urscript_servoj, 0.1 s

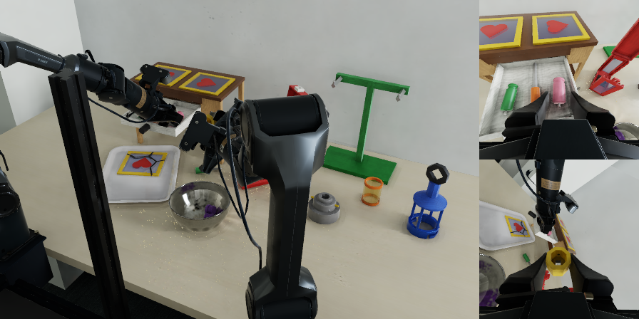R joints 41 89 -35 -16 -44 -46, 319 -4 224, 66 74 -14, 49 -28 83, 38. L joints -26 90 -52 49 17 -60, 393 155 166, 72 -11 -69, -16 -99 -1, 39. Camera -442 -448 706, 75 37 -54, 44 -90 0
servoj([0.7104, 1.5573, -0.6045, -0.2796, -0.7708, -0.8053]) # right
rq_move(158) # right
servoj([-0.4601, 1.5653, -0.9034, 0.8557, 0.2969, -1.0454]) # left
rq_move(154) # left

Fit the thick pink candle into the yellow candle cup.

rq_move(255) # right
servoj([-0.4595, 1.5653, -0.9034, 0.8571, 0.2969, -1.0478]) # left
rq_move(163) # left
